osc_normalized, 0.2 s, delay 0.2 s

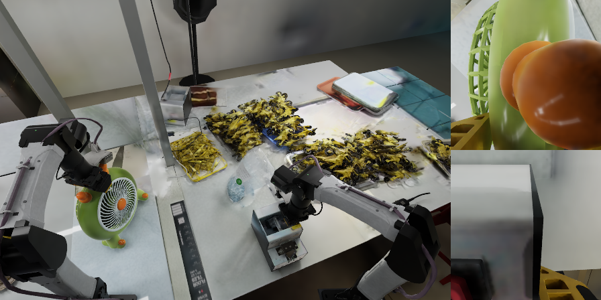R 230 -219 118, -3 -8 -100, 31 -95 7, 7. L 300 433 236, 6 -2 -100, -28 -96 0, 56. Camera -78 44 852, 65 -4 -76, -2 -100 3

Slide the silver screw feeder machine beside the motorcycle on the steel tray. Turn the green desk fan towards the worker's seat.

[0.051, -0.123, 0.006, 0.012, -0.003, -0.002, 1.00, 0.000, 0.000, 0.000, -0.003, 0.004, -0.017, 0.69]
